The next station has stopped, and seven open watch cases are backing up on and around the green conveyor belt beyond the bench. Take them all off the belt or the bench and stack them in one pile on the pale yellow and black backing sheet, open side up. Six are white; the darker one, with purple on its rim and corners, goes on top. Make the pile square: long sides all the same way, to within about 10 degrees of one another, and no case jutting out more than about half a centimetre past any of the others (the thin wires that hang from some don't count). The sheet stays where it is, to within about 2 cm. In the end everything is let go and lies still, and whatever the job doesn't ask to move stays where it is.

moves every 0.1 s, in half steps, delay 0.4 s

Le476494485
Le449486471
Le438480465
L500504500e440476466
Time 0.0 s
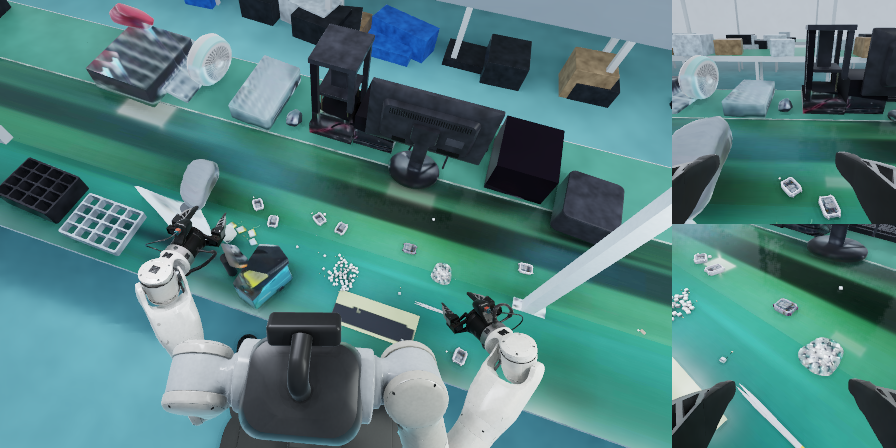C560 R591772342471559575593497538083e560751235 L415740396527526592596499472083e422767276

L500504500e441474470
L500504498e441470470
L500506498e443466472
L502504500e444462476
L502504500e444460478
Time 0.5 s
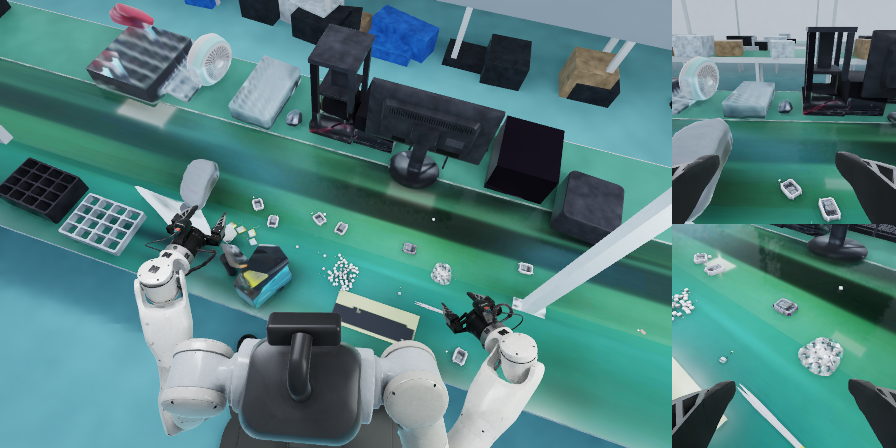C560 R591772342471559575593497538083e560751235 L415739396528526593596499472083e410762270

Le446456480
L500504498e449454481
Le449452485
Le452448489
Le454446491
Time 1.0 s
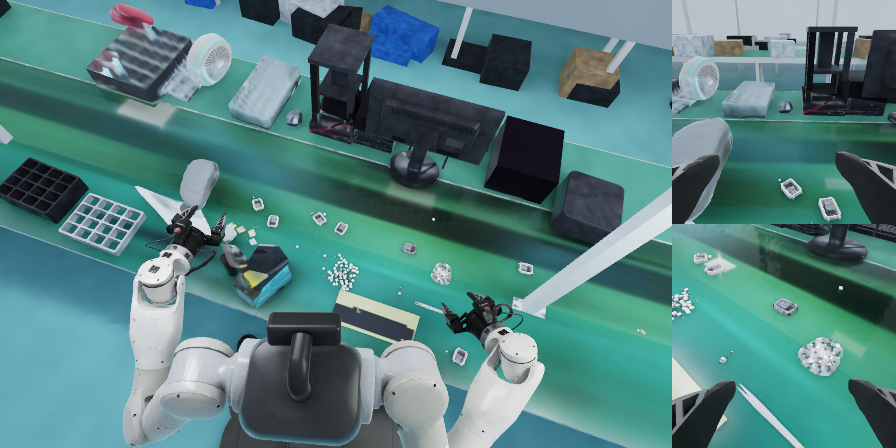C560 R591772342471559575593497538083e560751235 L415740396527526593596499472083e395753264

Le457444494
Le459442496
Le462440500
Le464438501
Le468438505
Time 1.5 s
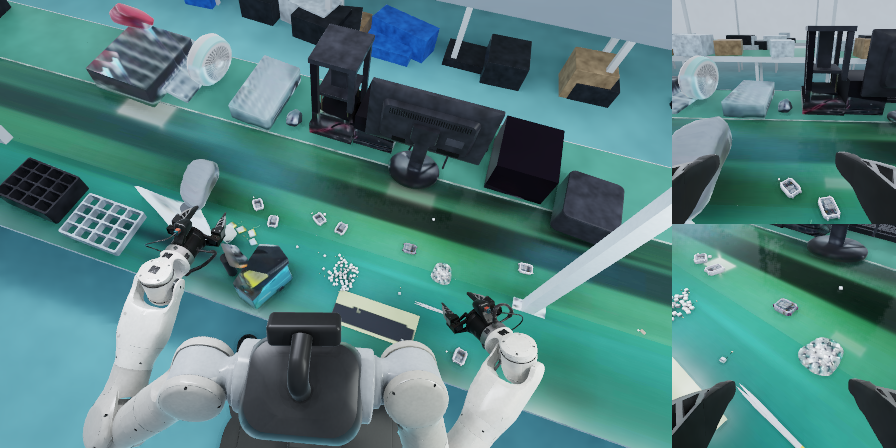C560 R591772342471559575593497538083e560751235 L415740396528526593596499472083e383739261

hold
hold
hold
hold
hold
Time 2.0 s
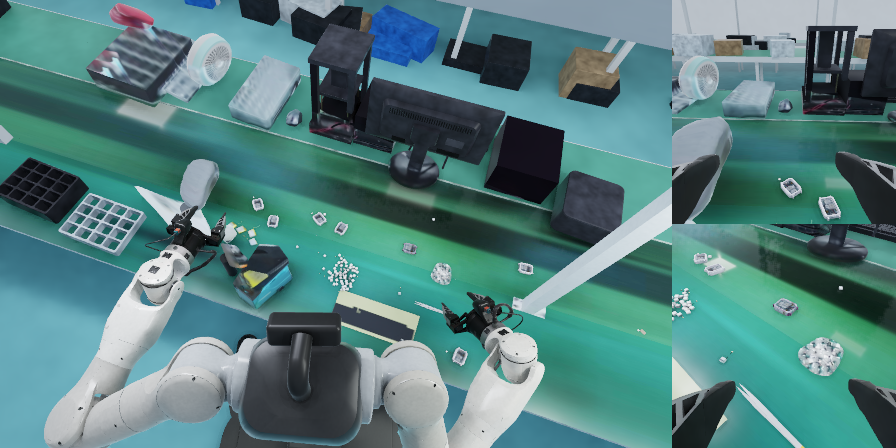C560 R591772342471559575593497538083e560751235 L415740396528526592596499472083e375726261

L505510503498500500470
L509520507496498501470
L525546521482496505481
L541566532473494508500
L557584544463492511500
L564598551455490513500
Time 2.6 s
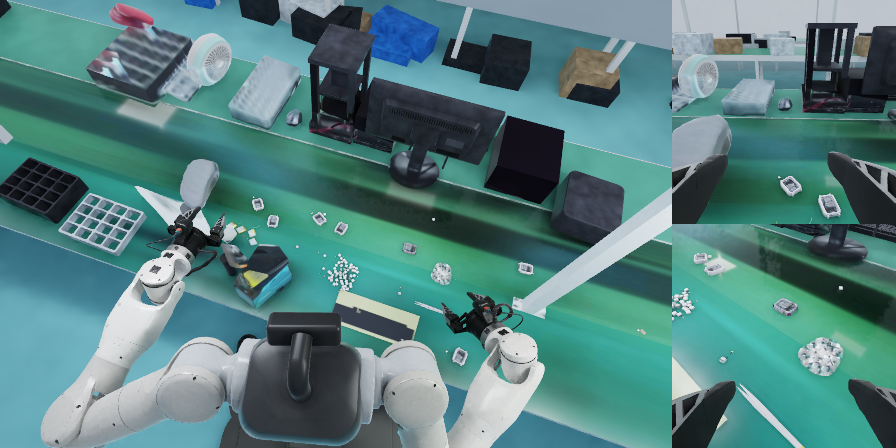C560 R591772342471559575593497538083e560751235 L416742397527528592596499472056e374724265

L574618564447486514500e588652647
L606628575441490513500e622652674
L620616577443494510500e638604682
L600598572451492509500e634550656
L559586556461490508500
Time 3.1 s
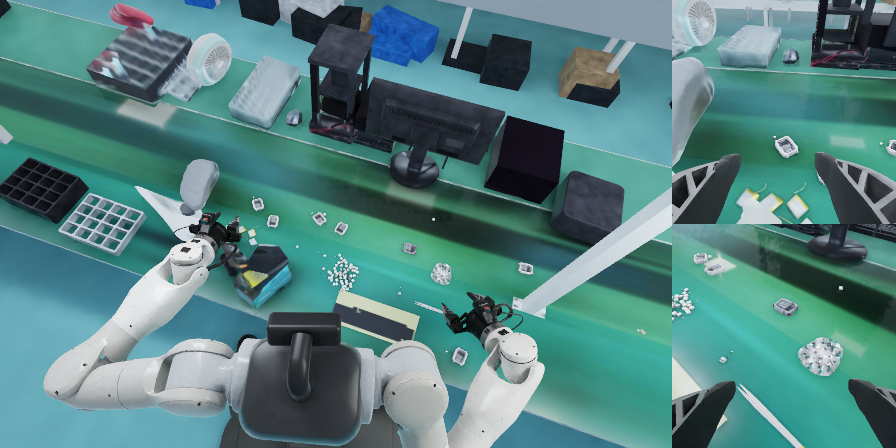C560 R591772342471559575593497538083e560751235 L425764405515557581599498483053e377726288

L549578543466492505500
L526554526478494503500
L514536512488498502500e511474535
L501518504e490474518
L494504503
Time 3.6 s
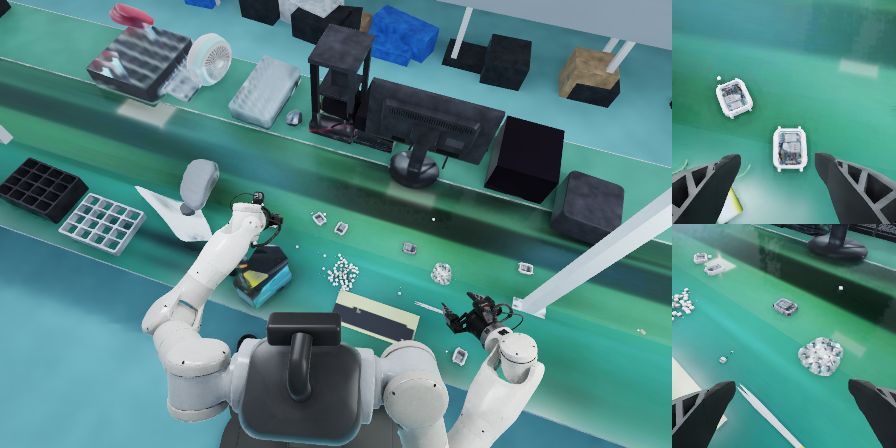C560 R591772342471559575593497538083e560751235 L448789421505586551600499490053e403744319

hold
hold
hold
hold
hold
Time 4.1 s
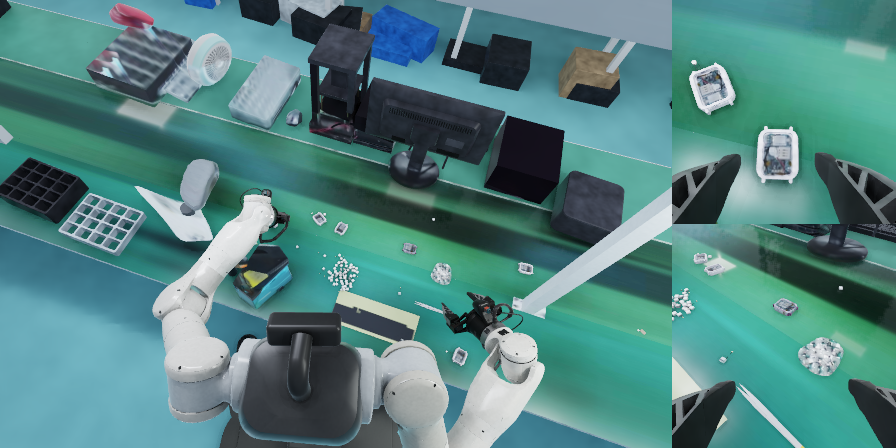C560 R591772342471559575593497538083e560751235 L450794422504588546600500491053e408741326

L501510504
L501520508
L503530508
L505536509500502502500e494478515
L503534506e488474516
L491524505
L496516501
L500508500
L504504499500500498460e493486507
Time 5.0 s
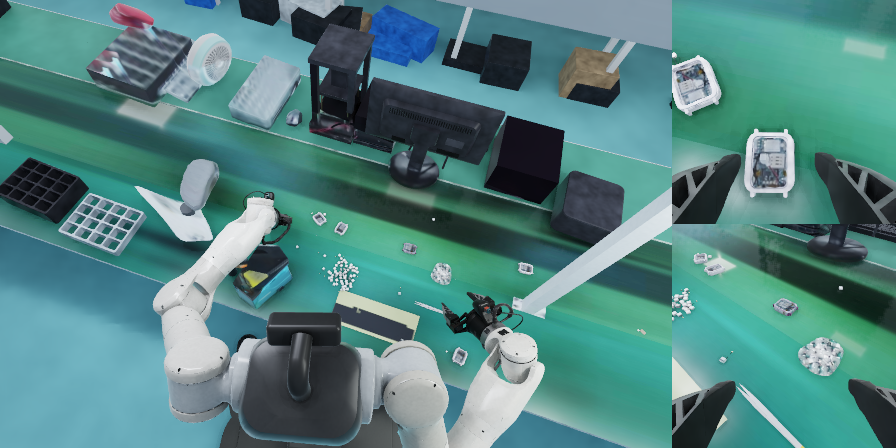C560 R591772342471559575593497538083e560751235 L450801424504588547600500490053e408740328

L504502497500500498460e489480510
L496498501500500502460
L500498500500502502466
L504498499500502500466
L504498499500502500466
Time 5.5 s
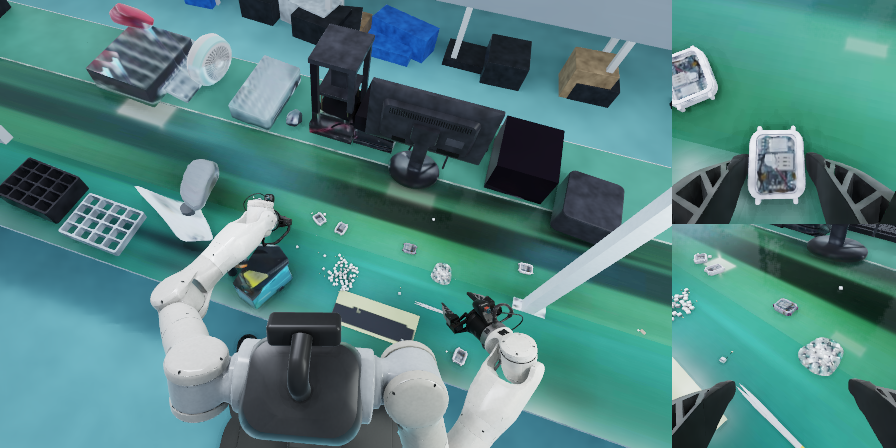C560 R591772342471559575593497538083e560751235 L450804424505588547600500491037e407737329

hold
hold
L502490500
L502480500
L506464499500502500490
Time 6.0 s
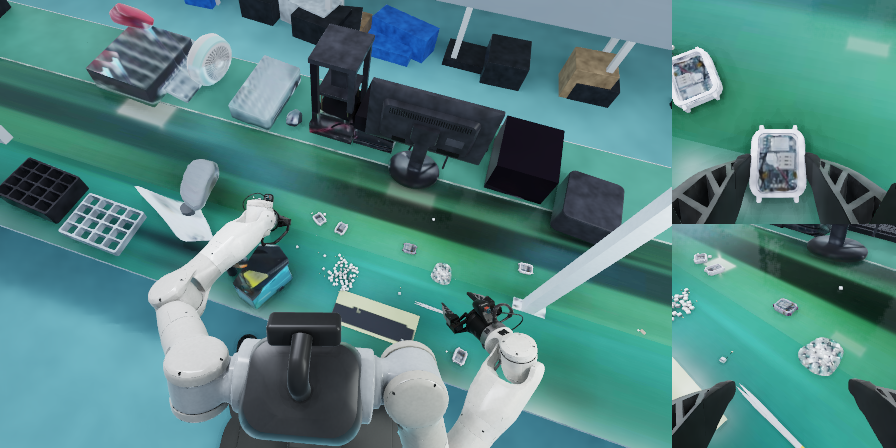C560 R591772342471559575593497538083e560751235 L449803424504588547600500490035e405736330

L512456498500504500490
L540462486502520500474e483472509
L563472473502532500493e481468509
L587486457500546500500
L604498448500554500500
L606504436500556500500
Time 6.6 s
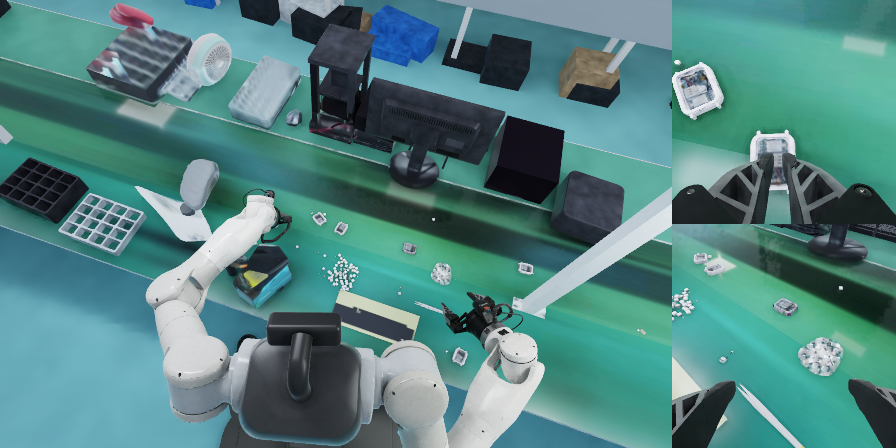C560 R591772342471559575593497538083e560751235 L453796423507588546599500484000e404734330

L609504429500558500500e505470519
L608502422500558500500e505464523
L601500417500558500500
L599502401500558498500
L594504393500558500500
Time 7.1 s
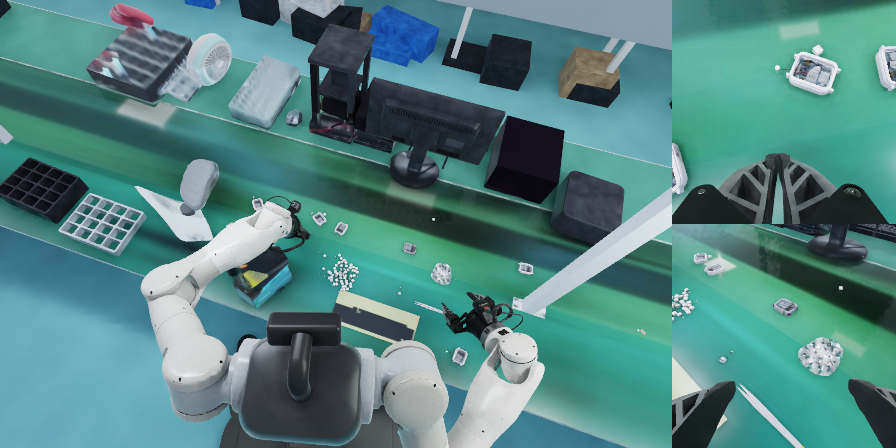C560 R591772342471559575593497538083e560751235 L478795408528588538580500441000e403728333

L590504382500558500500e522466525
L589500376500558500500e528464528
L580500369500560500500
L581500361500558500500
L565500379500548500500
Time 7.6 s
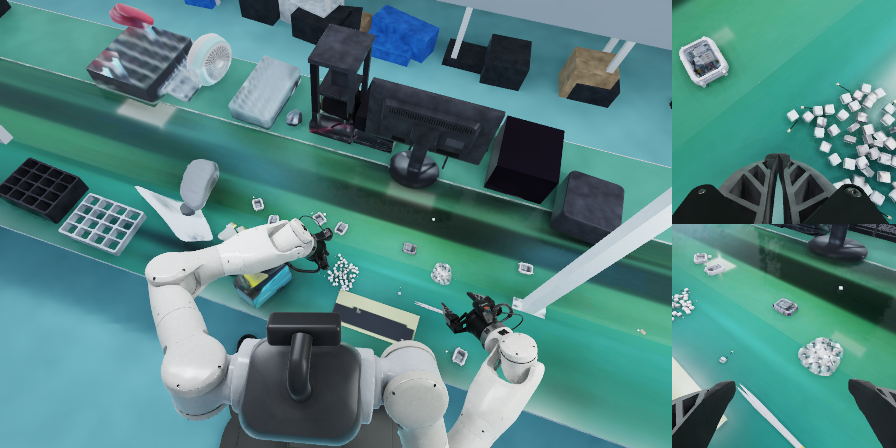C560 R591772342471559575593497538083e560751235 L503796383543588519540500408000e407722338

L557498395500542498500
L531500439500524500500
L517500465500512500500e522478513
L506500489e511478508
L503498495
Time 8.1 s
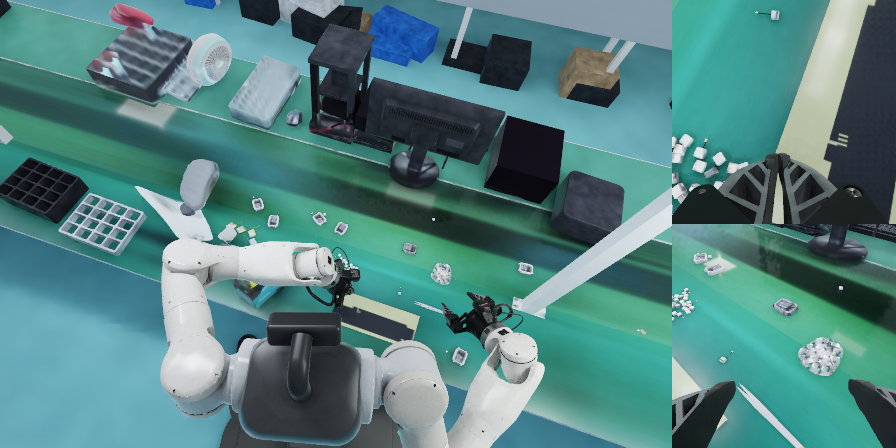C560 R591772342471559575593497538083e560751235 L520797352547588498494500400000e415716343

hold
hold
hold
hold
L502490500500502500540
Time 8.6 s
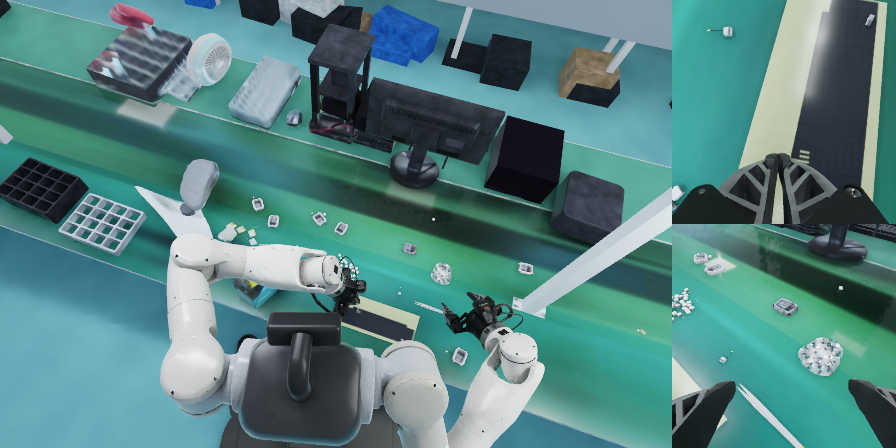C560 R591772342471559575593497538083e560751235 L522797348547588495489500401000e418713345

L502480500500502500540
L499468506500498500540
L494462513500494500523
L475474552500480500510e475472498
L459486581500466498500e467476493
L436496616502452500500
L426500628502446502500
L420502631500442500500
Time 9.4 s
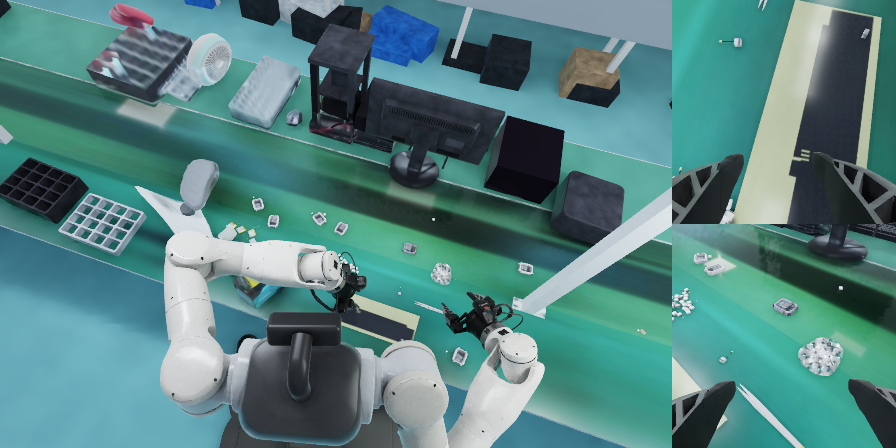C560 R591772342471559575593497538083e560751235 L521790352547588497495499400051e415711345

L419504625500442500500
L412506618500442500500
L411506608500442500500
L403508599500440500500e480506487
L402510589500442500500e484504488
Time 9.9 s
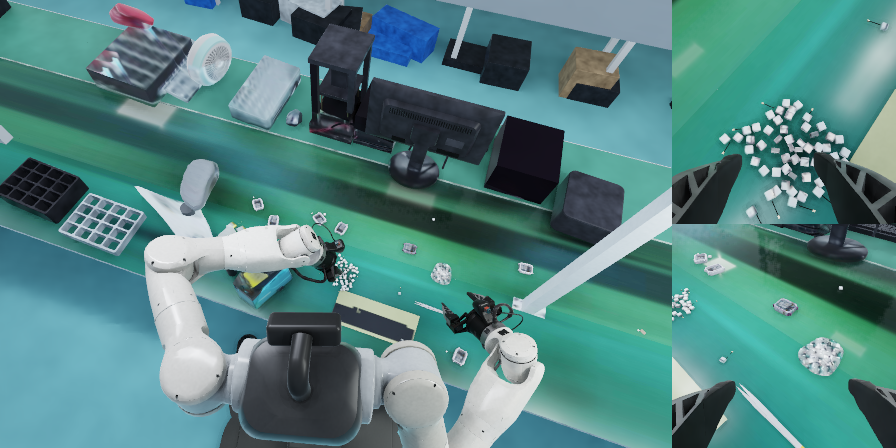C560 R591772342471559575593497538083e560751235 L502790383542588520542500409051e406710341

L394510580500442502500
L393510570500442500500
L392510560500442500500
L389510557500442500500
L405508544500452500500
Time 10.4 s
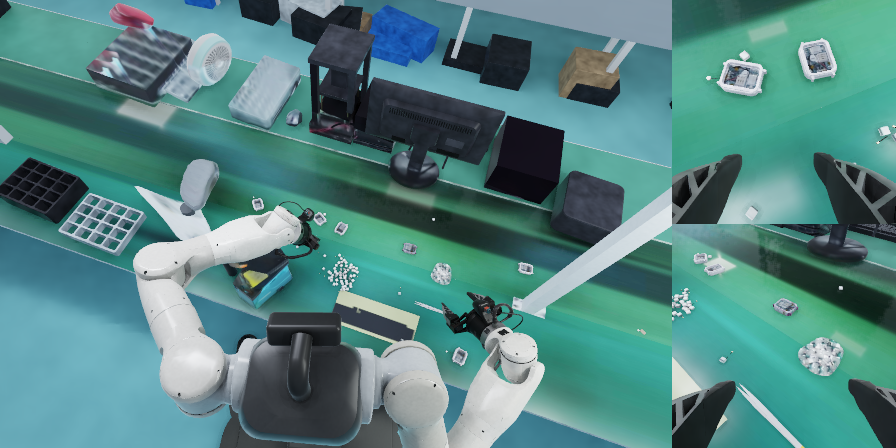C560 R591772342471559575593497538083e560751235 L478791407526588539582500443051e401713338

L416508535500458500500e494520489
L449506522500474500500e497520492
L473506510500488500500
L488502504
L494502501
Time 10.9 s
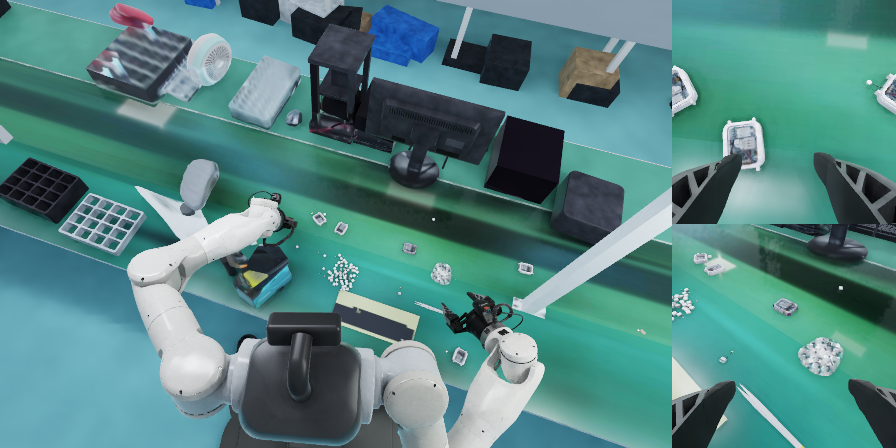C560 R591772342471559575593497538083e560751235 L453793420506588547599501486051e399716335

L496502501
L496502501
L496500501
L496500501
L496500501
L496500501
L496500501
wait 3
L499512506
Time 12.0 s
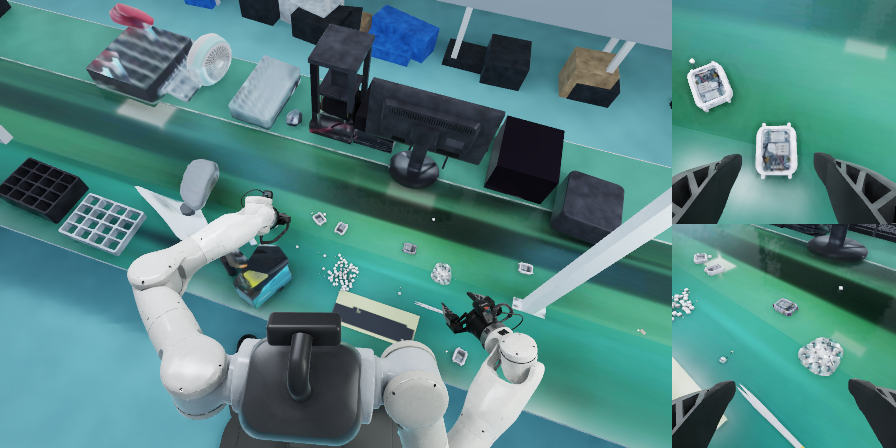C560 R591772342471559575593497538083e560751235 L450794421504588547600501491051e399718334

L499522510
L502532512500498500500
L502540512
L501536508
L503528504
L502518502
L504512499
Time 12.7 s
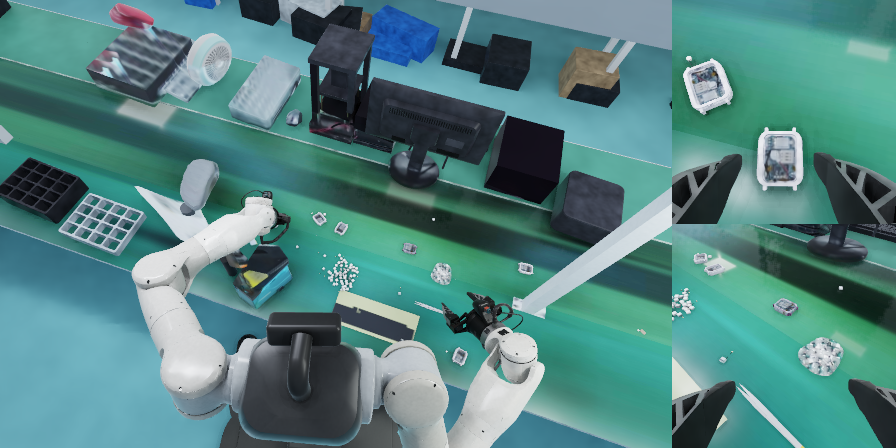C560 R591772342471559575593497538083e560751235 L449799424503588547600500492051e401720335

L504504499500500500460
L506502499500500500460
L506502499500502500461
L506500499500502498466
L504500499498502500466
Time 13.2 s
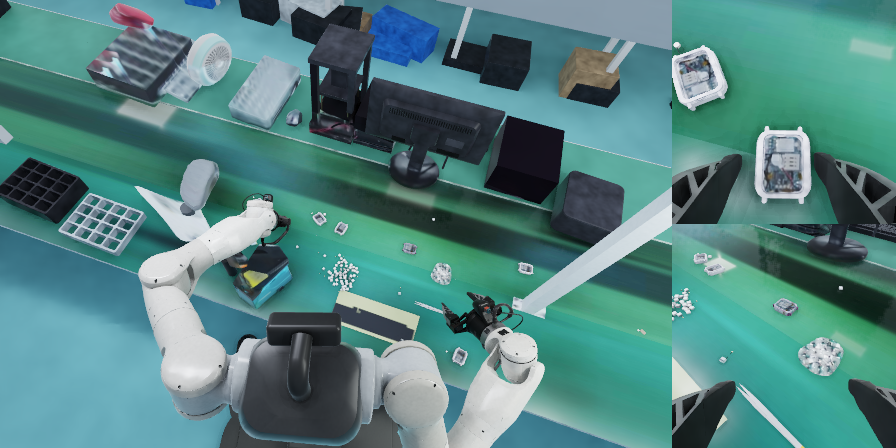C560 R591772342471559575593497538083e560751235 L449803424503588547600500493039e402721336

L504502499498500500466
hold
hold
hold
hold
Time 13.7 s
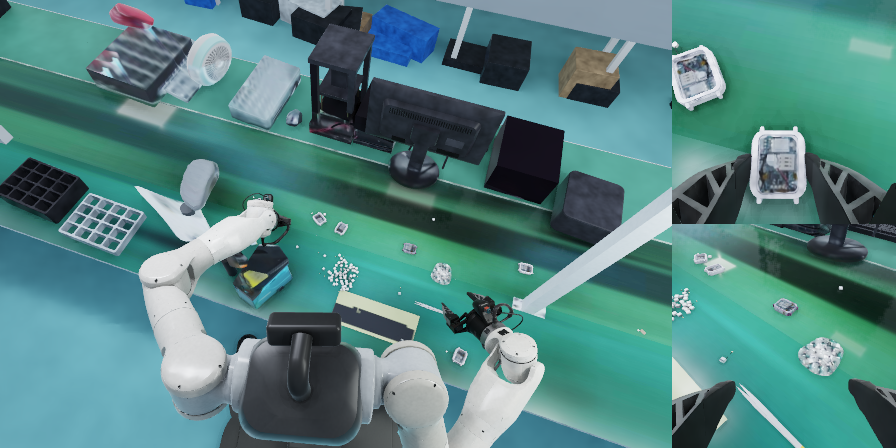C560 R591772342471559575593497538083e560751235 L449803424503588547600500493035e403721336

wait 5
L502492498
L502484498
L500470500
L493458505
L495462505
L495470505
L494482503
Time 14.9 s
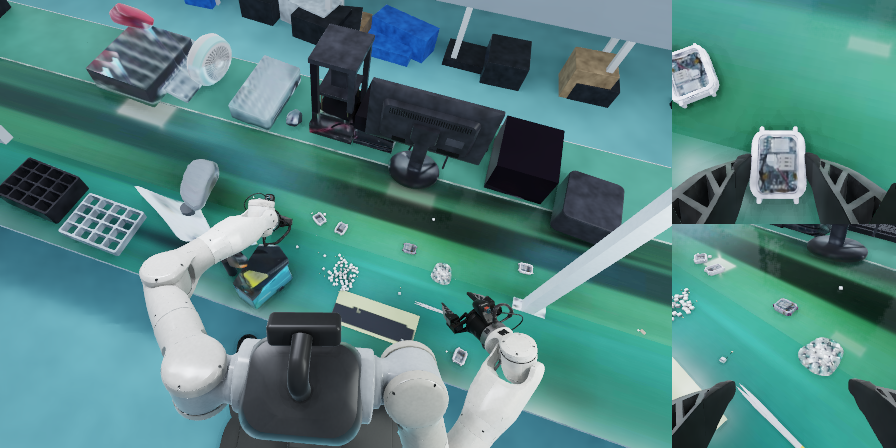C560 R591772342471559575593497538083e560751235 L450802423503589546600500492035e403721336

L495488505
L494494503
L494494503
L494494503
L494494503
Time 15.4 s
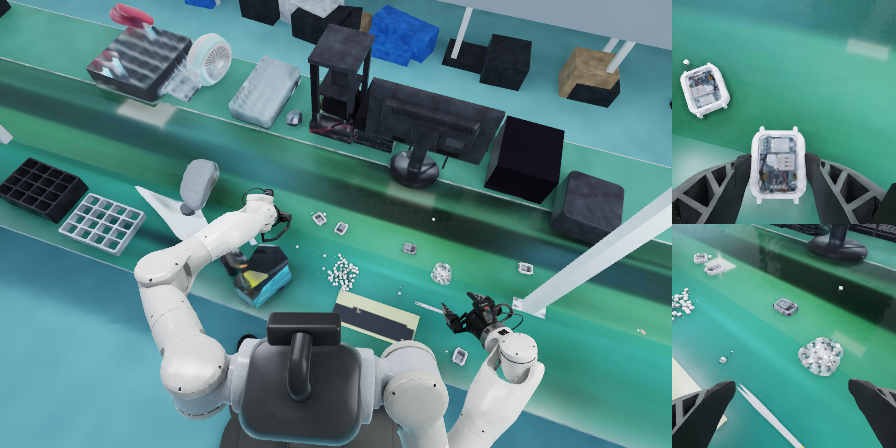C560 R591772342471559575593497538083e560751235 L450796424504589546600500492035e401719336

L494494503
L494494503
L496496503
L496498503
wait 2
L498490500
L498480500
L506466499502504500490
L514458496502508500490
L540466484500520500490
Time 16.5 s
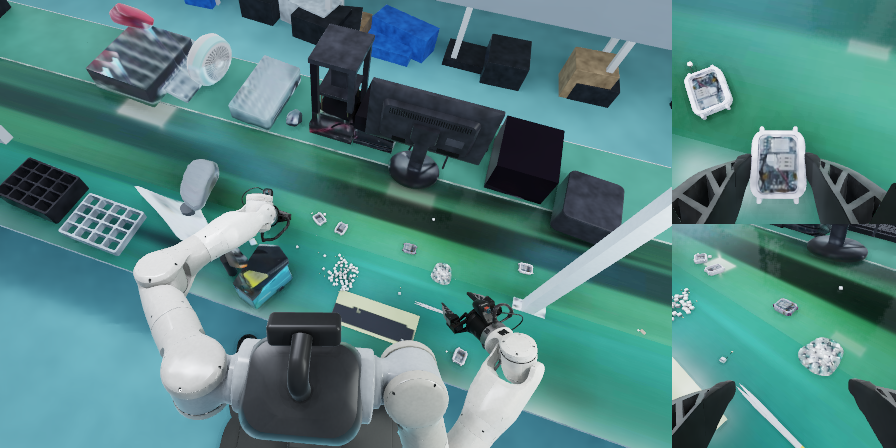C560 R591772342471559575593497538083e560751235 L450795424503589546600500493035e401718336

L565480472500532500490
L591500456500546500490
L605512444500556500490
L611518433498558500490
L609518429498558500490
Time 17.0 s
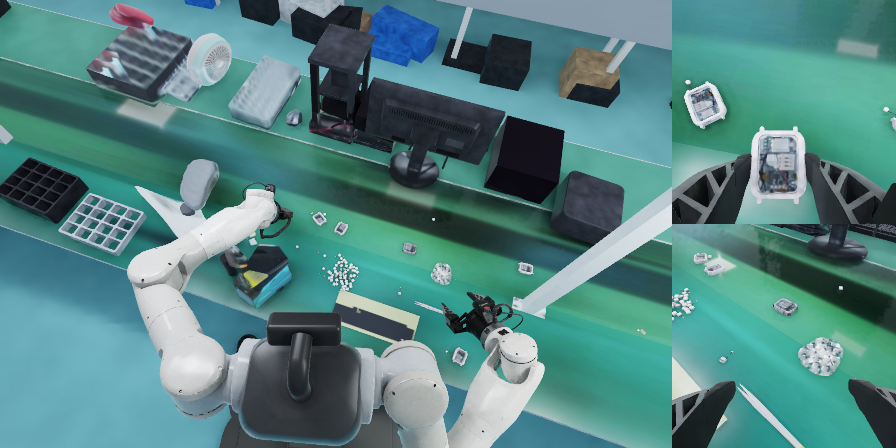C560 R591772342471559575593497538083e560751235 L457787421509588546598500479035e400716336

L606518420500560500490
L600518411500558500490
L598520399498558500490
L595518391498558500490
L588516380500558500490
